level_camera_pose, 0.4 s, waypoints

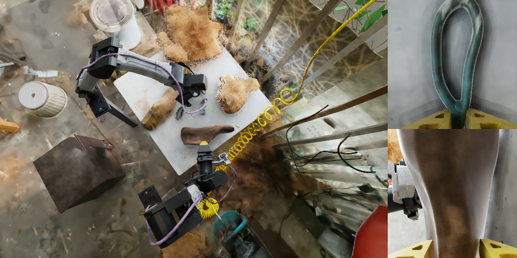R 44 852 92, -5 29 96, 7 96 -28, 31. L -9 897 301, 23 96 -15, -63 4 -77, 10. Camera 912, 0 98 19, 100 0 0
R511713273495529596507596472031 L498724325523596485437504423010

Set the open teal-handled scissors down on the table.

R511713273495529596507596472000 L496723317520593468415500447000
